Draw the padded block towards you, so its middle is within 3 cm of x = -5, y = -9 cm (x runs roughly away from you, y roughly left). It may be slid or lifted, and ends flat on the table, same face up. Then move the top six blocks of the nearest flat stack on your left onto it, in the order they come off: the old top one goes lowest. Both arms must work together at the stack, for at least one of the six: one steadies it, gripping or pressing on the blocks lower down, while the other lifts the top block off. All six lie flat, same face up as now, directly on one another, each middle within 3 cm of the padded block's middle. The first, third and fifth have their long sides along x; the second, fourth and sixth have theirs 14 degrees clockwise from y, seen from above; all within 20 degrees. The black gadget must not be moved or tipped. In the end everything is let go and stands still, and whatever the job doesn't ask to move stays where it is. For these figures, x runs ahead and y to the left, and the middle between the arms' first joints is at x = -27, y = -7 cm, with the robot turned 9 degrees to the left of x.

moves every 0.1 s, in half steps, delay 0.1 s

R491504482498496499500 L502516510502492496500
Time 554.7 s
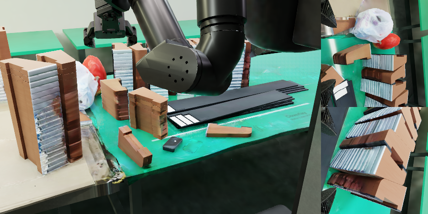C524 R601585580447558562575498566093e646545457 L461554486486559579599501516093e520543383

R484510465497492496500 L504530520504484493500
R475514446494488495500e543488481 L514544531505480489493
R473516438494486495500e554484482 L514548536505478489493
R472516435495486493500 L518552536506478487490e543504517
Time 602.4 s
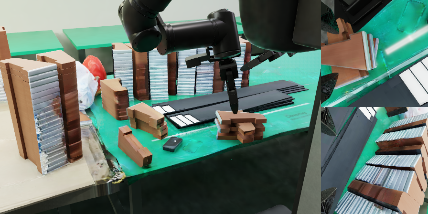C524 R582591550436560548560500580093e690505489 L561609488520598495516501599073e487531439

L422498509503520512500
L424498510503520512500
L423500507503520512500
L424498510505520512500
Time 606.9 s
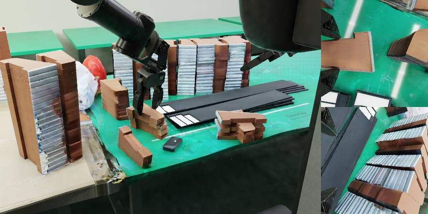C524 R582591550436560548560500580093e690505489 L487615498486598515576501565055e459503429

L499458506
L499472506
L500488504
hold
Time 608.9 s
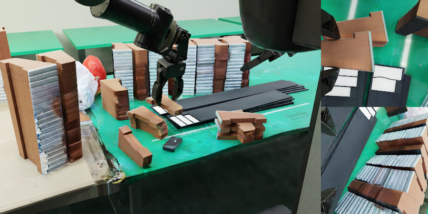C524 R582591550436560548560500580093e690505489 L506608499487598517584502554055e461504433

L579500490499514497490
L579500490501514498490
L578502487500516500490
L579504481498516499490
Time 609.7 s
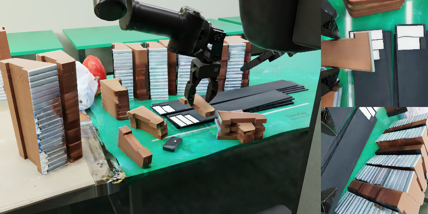C524 R582591550436560548560500580093e690505489 L536607495491598519594501535055e472514443

L575504479498514499490
L578504478500514500490
L577502480500514500490
L578502478498514499490
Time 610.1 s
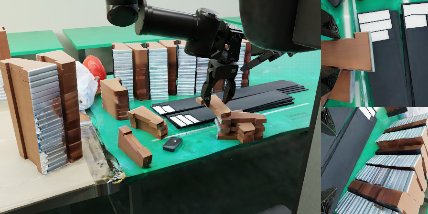C524 R582591550436560548560500580093e690505489 L550607492493598520596501527055e479518448

L576502481498514499490
L574504481498514499490
L565514481500514500490
L558524482500512500490
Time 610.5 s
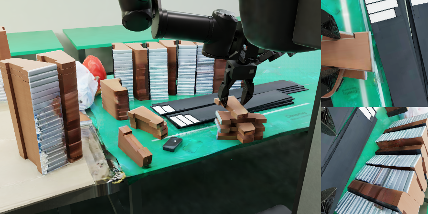C524 R582591550436560548560500580093e690505489 L562607490495598520598501519055e486522452

L534530485498508499490
L517528493e516500512
L502518496499500502518e507494512
L502506496501500503518
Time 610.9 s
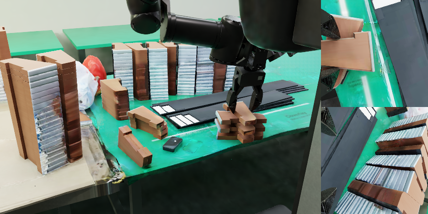C524 R582591550436560548560500580093e690505489 L568612488496598520599501516057e491523454

L504500497500502500515
L502500496500502500507
L499480497
L496458498e487478514
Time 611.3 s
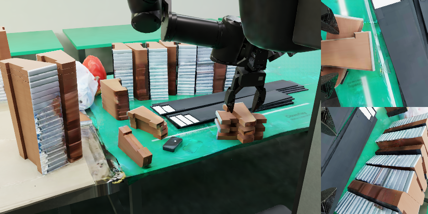C524 R582591550436560548560500580093e690505489 L568611488495598520599502515072e490522455

L471462504495494497500e467468508
L445476509492490498500
L425492512489486499500
L429496512490486497500
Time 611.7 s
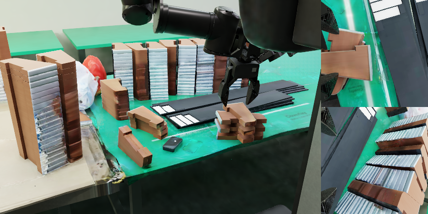C524 R582591550436560548560500580093e690505489 L559605488496599514598501521072e483517454

L425498512490484497500
L424500510490484497500
L425500512490486497500e457464483
L425502512490486497500e461464483
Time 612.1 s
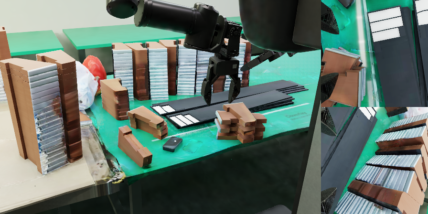C524 R582591550436560548560500580093e690505489 L545605489498600505595501531072e475511450

L422504513492486498500
L422506509490484497500
L423506511491484496500
L424506514491484496500
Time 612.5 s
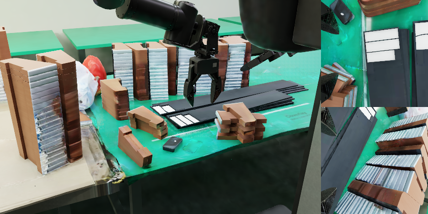C524 R582591550436560548560500580093e690505489 L531606491500600498592501540072e468506446

L423508511490484497500
L425508512491486496500
L423510511491486496500
L420508512491484496500
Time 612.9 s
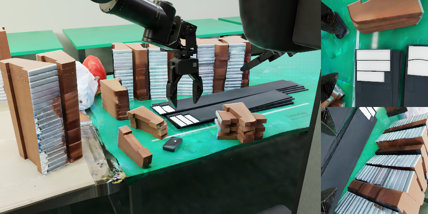C524 R582591550436560548560500580093e690505489 L517608492504599491587501549072e465503443

L423508511491484496500
L423508511491484496500e496502489
L454506508496490498500e499506493
L462508504496492498500
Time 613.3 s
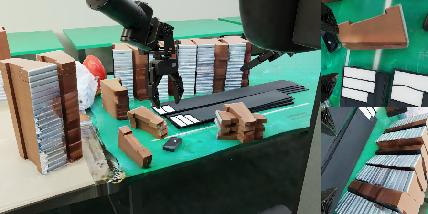C524 R582591550436560548560500580093e690505489 L503609494508599486582501557072e463501442

L464508500494492495500
L454508504495490497500
L471504506496494498500
L482502505
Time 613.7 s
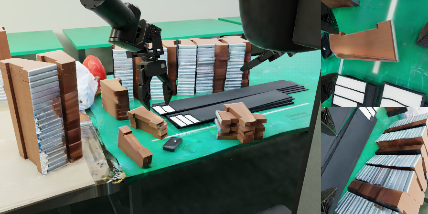C524 R582591550436560548560500580093e690505489 L496610494511598483579501561072e464501442

L483504503497496496500
L479504501496496498500
L481504502498496499500
L488502501e504512497
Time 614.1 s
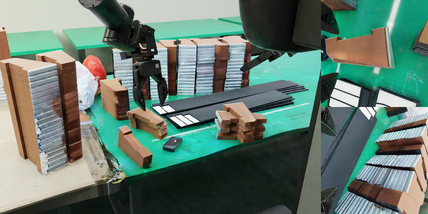C524 R582591550436560548560500580093e690505489 L493610495513597482578501563072e464502443

L489502499498498499500e504512497
L491504500
L490504502498496499500
L493504501
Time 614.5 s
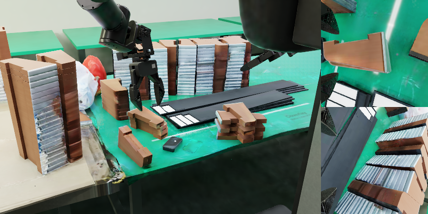C524 R582591550436560548560500580093e690505489 L490611495514597481577502564072e464502443

L498502499
hold
hold
hold
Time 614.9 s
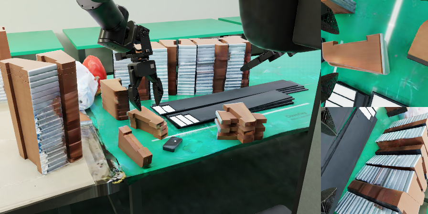C524 R582591550436560548560500580093e690505489 L490611495514597481577501564072e466503444

hold
L495516506499502497500
L488528516
L484536514
L489538508
L494532499499502502494
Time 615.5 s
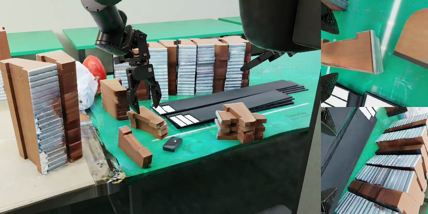C524 R582591550436560548560500580093e690505489 L488616498515597482577500564072e469505448

L496526498499502502494
L499514497498500499469
L500506496498500499472
L499502497500500500479
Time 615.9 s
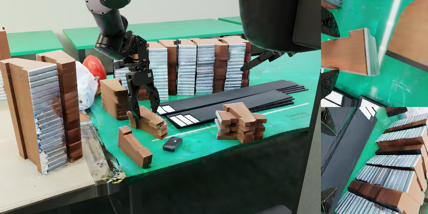C524 R582591550436560548560500580093e690505489 L487620498515597481577500563056e472507451

L499502497500500500486
L499486497500500500486
L499470497500500500486
L499452502
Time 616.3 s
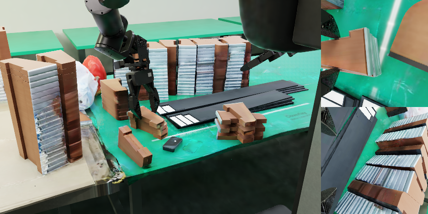C524 R582591550436560548560500580093e690505489 L487617497515597480577501563056e470506449

L499442506
L499462506
L497486505e497504492
L496498503e502508496
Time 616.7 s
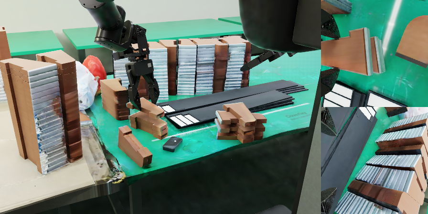C524 R582591550436560548560500580093e690505489 L487610498515597481578501563056e467503446

hold
hold
hold
hold
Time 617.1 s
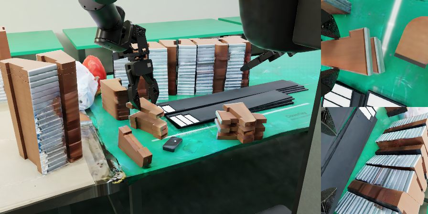C524 R582591550436560548560500580093e690505489 L487611498515597481577500563056e466504445

hold
L521492502500494500490
L544488501500488500490
L565486499500484500490
L572486495498482499490
L574484494499482497490
